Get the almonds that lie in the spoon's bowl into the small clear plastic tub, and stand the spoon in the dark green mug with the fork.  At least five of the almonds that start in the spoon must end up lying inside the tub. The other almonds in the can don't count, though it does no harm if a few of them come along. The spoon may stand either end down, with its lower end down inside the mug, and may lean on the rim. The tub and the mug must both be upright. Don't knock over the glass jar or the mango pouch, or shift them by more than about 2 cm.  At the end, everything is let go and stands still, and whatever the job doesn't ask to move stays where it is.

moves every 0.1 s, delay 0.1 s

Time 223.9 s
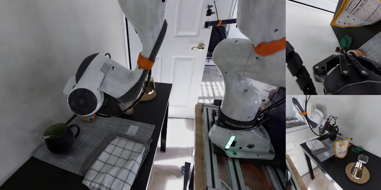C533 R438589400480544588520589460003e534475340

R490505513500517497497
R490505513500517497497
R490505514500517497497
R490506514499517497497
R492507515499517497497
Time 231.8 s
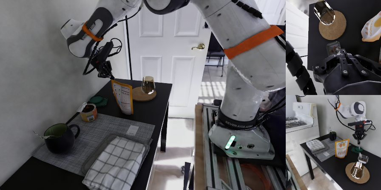C533 R449596448542588523476536410003e517492376

R498501501
R498501501
R498501501
R498501501
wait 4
R500498499502499500497
R499495496503499499497
R499486490508499498497
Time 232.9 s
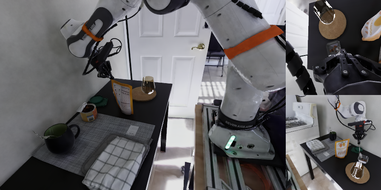C533 R448596448541588524476536410003e518492375

R499477486513498497497
R498471481517495496497
R497468477518492496497
R495470472518488497497
R494473470518485498497
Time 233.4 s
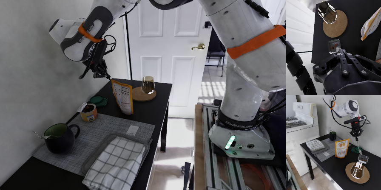C533 R445590441541582539485548414003e518489368

R493479466516484499497
R493484463515483500497
R495487469512486501497
R495490469510487502497
R495490468509487502497
